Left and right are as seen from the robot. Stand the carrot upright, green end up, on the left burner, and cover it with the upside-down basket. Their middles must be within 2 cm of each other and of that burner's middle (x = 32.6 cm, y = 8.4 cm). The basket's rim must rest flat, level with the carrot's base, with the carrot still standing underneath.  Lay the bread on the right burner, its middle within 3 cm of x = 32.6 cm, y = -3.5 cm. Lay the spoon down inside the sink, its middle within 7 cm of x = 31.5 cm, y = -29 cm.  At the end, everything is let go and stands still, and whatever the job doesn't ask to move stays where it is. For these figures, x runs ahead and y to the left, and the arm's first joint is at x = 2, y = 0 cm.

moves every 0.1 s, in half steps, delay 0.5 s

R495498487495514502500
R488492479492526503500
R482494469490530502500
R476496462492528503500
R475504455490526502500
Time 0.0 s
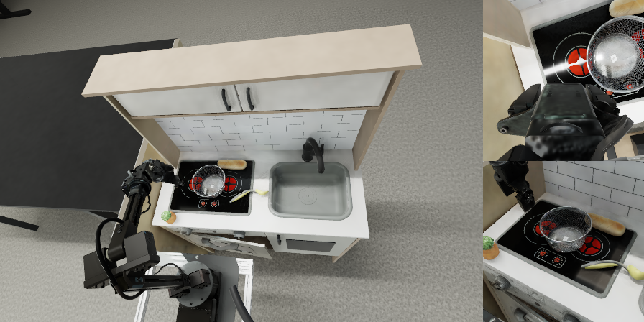C560 R415668323498597526407488536056

R478512454490528502500
R478516454490526502500
R481514460491522500500
R485510471494514499500
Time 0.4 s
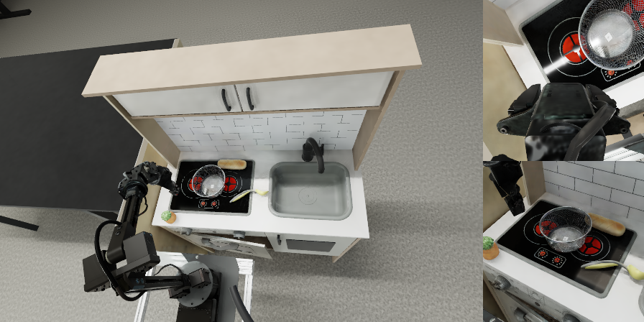C560 R412668318499598519420488559056

R488510479495514502500
R489512481495516502500
R488510483495514502500
R489510486496510503500
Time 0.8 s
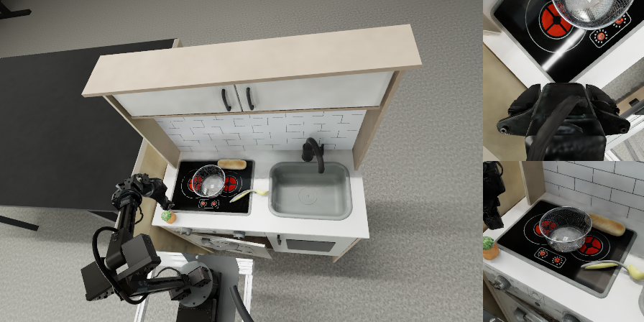C560 R408672309502599511436493576056

R493506492
R494506495497506501500
R491510496495512502500
R491512496495512502500
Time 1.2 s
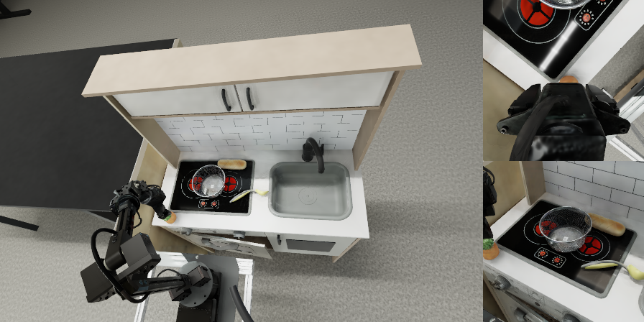C560 R406673305502600507446495584056

R495516493495512502500
R494510495496508503500
R494506499
R494502504
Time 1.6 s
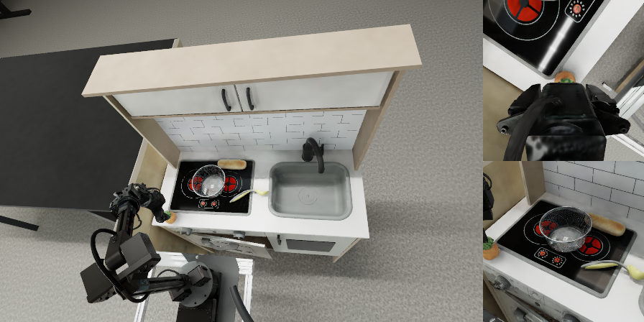C560 R406674303501600504453497588056

R496502505
R496502503
R496502503
R496500503
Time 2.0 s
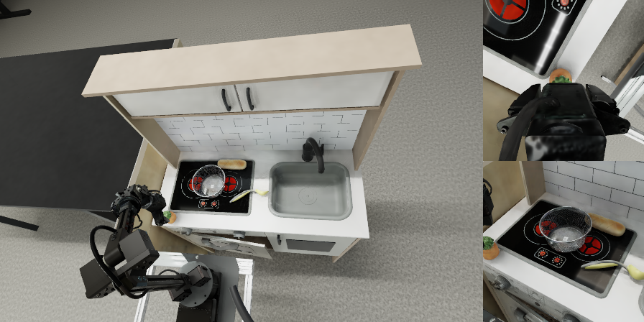C560 R405676302501600500459500591056

hold
hold
hold
R497522501
R497544501
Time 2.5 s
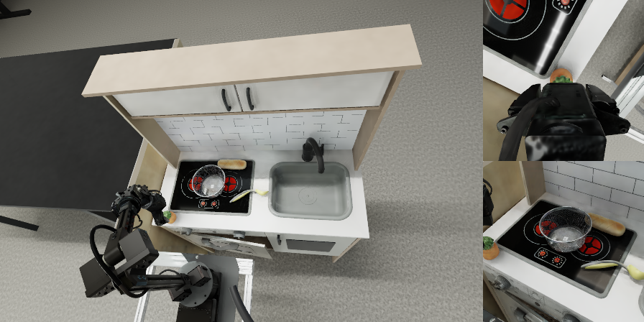C560 R405677302500600500459500591056

R502534496
R503524495
R501524498
R503518495499500497463
R503506495499500497463
R502500496498498499476
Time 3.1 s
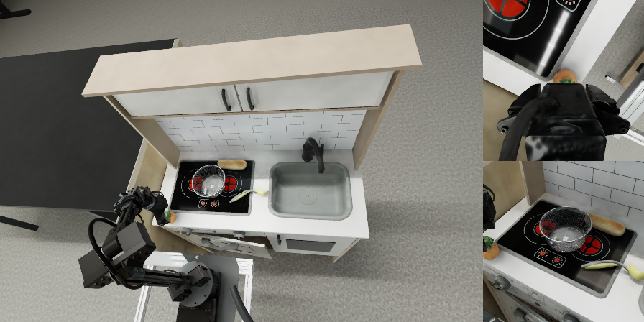C560 R405682302500600501459499591056

R504500497498500499488
R503500499500500500488
R503500499498500499488
R505472507498508499490
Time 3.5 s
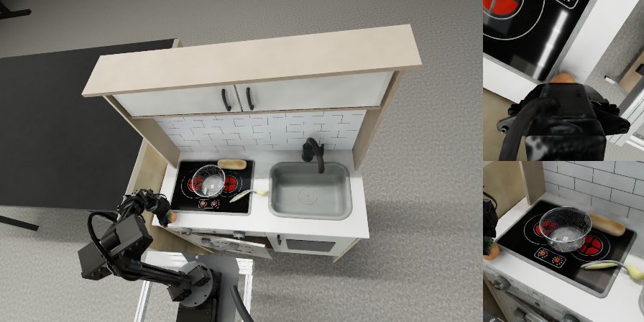C560 R404685302500600501459499591032

R507442514500518500490
R501456512500514500490
R499478515505504503490
R504494506
R503494504
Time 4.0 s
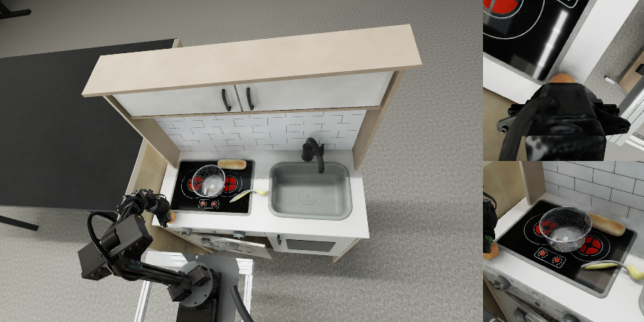C560 R405685302501600499459501591032

R502494505
R504494506
R503494504
R501496503
